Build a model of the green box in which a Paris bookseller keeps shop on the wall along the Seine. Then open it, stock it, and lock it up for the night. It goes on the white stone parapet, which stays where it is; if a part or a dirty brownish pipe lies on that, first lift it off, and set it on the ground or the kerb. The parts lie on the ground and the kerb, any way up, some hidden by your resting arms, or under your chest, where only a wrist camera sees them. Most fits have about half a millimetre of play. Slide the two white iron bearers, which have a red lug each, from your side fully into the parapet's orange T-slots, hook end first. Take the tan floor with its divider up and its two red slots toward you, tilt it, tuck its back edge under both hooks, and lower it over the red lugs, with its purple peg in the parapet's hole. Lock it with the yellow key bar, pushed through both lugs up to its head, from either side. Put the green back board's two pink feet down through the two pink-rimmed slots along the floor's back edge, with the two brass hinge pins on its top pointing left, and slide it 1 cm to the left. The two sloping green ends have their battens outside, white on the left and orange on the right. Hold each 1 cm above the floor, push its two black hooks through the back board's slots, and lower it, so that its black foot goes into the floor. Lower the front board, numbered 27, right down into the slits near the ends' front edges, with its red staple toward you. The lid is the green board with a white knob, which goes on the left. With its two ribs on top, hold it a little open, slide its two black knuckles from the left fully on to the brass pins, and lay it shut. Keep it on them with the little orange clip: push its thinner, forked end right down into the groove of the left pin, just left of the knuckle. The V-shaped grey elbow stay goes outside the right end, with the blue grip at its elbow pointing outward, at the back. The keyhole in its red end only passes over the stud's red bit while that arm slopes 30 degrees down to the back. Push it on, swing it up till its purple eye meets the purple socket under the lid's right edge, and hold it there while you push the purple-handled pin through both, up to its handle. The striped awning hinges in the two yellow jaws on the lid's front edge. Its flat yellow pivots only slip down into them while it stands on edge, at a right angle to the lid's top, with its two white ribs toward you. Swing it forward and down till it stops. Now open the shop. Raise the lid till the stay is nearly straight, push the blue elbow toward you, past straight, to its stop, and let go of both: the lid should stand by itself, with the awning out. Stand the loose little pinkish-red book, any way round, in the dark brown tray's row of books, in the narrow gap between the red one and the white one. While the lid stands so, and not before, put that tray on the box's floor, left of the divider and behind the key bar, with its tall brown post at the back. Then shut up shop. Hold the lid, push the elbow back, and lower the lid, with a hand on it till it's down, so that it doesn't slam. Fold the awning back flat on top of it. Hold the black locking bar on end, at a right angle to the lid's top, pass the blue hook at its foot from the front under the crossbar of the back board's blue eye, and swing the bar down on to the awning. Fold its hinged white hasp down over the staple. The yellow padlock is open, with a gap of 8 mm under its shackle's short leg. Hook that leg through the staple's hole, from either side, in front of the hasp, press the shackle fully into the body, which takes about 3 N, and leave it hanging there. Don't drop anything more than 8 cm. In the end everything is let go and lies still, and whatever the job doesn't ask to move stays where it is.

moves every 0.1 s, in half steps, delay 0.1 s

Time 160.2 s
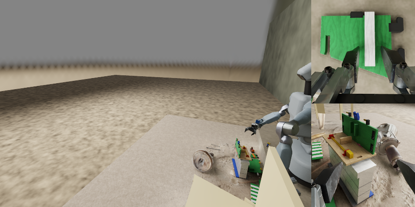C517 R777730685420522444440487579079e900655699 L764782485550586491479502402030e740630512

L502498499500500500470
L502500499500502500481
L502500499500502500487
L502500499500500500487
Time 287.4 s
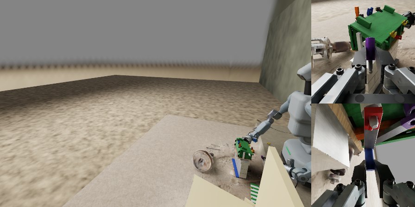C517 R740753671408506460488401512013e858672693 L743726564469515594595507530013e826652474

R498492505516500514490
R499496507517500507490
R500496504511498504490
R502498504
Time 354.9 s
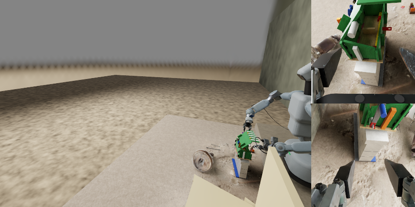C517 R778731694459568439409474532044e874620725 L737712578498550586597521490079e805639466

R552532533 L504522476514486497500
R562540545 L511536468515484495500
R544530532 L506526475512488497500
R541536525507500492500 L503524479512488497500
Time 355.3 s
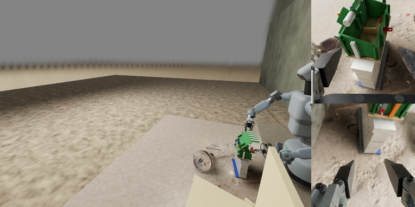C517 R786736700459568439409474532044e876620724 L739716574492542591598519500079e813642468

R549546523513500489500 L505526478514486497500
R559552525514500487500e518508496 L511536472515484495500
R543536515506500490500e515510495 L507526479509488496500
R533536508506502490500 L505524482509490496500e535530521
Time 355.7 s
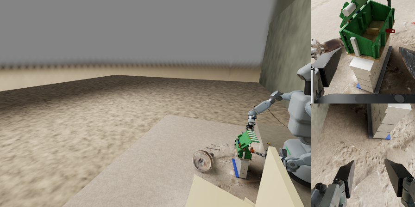C517 R795744705464575445407478530044e878621724 L741721570485533593598516510079e820647470

R542550513512500488500 L502520481514488497500e541540529
R551560509513500485500 L502524477518482496500
R537542502508500489500 L498516481510488497500
R535544503508500489500 L499514485509490496500
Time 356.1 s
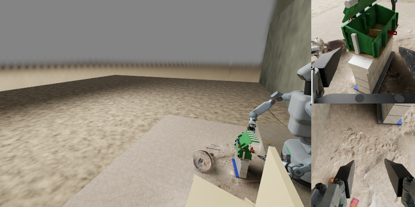C517 R802753708469582451406482529044e878623723 L743724567478524595597512520079e827653475

R539556508514500487500 L497506486514486497500e535534534
R549566505514500484500 L504514485515484495500e546544544
R534544501508500489500 L496508487512488497500
R533544504508500489500 L488502490504494500500
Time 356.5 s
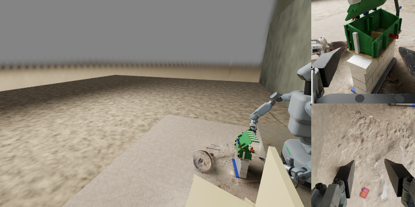C517 R809764710477588459405488528044e876625723 L744726565470515594596507529079e834659481

R537556517514500487500 L491500495
R545562516513500485500 L496500497e519520524
R534544510508500489500 L496500495e521524530
R529534515508500489500 L489496496
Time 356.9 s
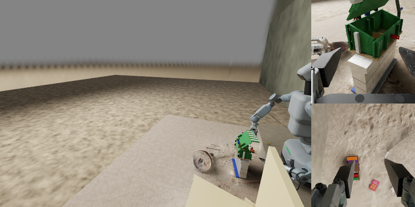C517 R815774713484593466404493528044e874628723 L744727564470515594595506529079e836661483

R527532518509500491500 L489498496
R526528516507498492500 L496500497
R525524515505500493500 L496500497e513518522
R519520511504500494500 L496500497e516522528
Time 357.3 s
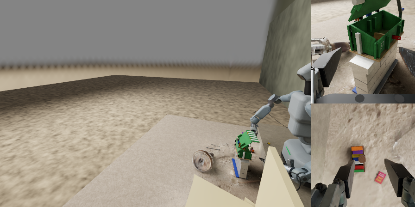C517 R817779717488595471404496528044e872630722 L744726564470515594595507529079e837662485

R520518508504500494500 L490498498
R517514507505500496500 L492498497
R519514506 L496500497
R516514506502500495500 L496500497e508512516
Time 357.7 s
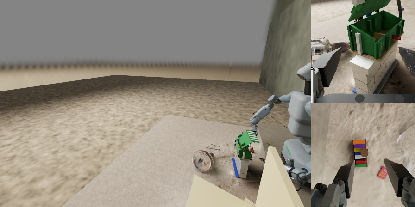C517 R819781719490596474404497528044e871632722 L743726564470514594595507530079e839665488

R516514506504500494500 L496500497e508514521
R512510503 L492498497
R511506499 L494498496
R508504498
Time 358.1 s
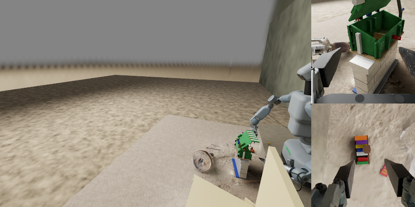C517 R821783720491597475404499528044e870633722 L743726564470515594595507530080e840666490

R506504499
R508502498
R508502498
R506502499
R506502499
R506502499
R505502497
R505502497
R504500498
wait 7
R499524494500498500489
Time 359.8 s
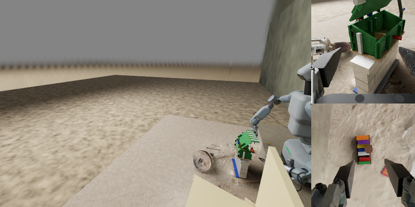C517 R821783720492597475404499528044e869633721 L743726564469515594595507530080e840666490

R497542488500498500489
R495546485499498498492
R498536492
R497524499
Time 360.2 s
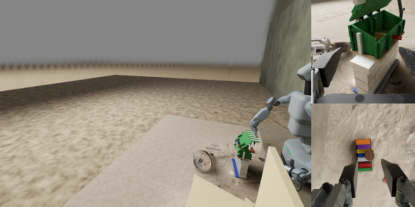C517 R820790717493597475404500526034e866638720 L743726564469515594595507530080e840666490

R500520500
R497518499
R498518496
R499512498
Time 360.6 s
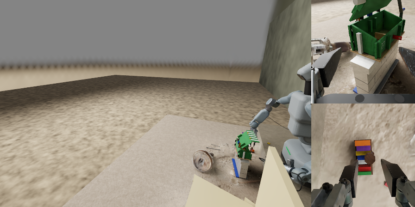C517 R820794717493597475404500526034e864641718 L743726564469515594595507530080e840666490

R499510498
R496512497
R497514495
R498514496
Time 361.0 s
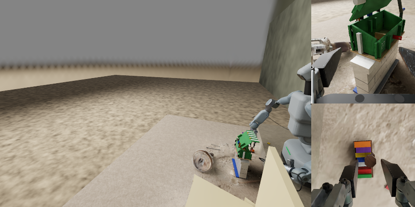C517 R820797716493597475404500526034e862643717 L743726564469515594595507530080e840666490

R500508500
hold
hold
hold
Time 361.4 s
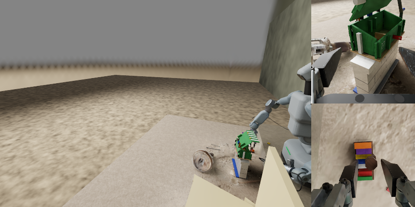C517 R820798715493597475404500526034e862644716 L743726564469515594595507530080e840666490

R498500501501500502465
R498500501501500502465
R502500499500500500477
R502500499500500500484
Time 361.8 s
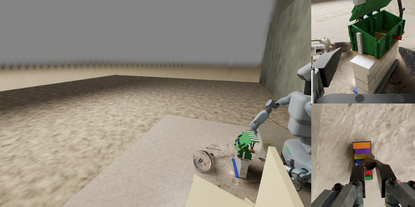C517 R820798716492597475404499527016e862644717 L743726564469515594595507530080e840666490

R502500499500500500484
R502500499500500500484
R499500498
R499500498
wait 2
R500472500
R500444500
R486438476498512501490
R473446449498524501490
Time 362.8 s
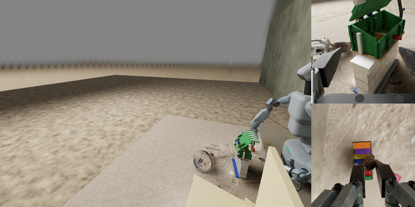C517 R821792716493597476404500529016e866639719 L743726564469515594595507530080e840666490

R466458425496526502490
R462466427497528504490
R471476445497522504490
R475480445498522501490
